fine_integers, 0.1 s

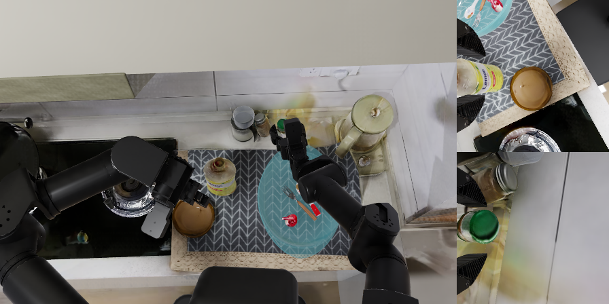R 672 -174 88, 83 6 -56, 14 -99 10, 62. L 370 118 301, 12 -11 -99, 48 88 -4, 51. Camera 52 13 1381, 38 1 -92, -3 -100 -2
67218,-17407,8785,27442,2673,14677,6177,37047,11761,30106,7301,29021,-1189,5098

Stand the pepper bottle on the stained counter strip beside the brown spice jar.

66395,-17209,9921,27428,2688,14739,6158,37022,11756,30106,7283,29027,-1167,5228
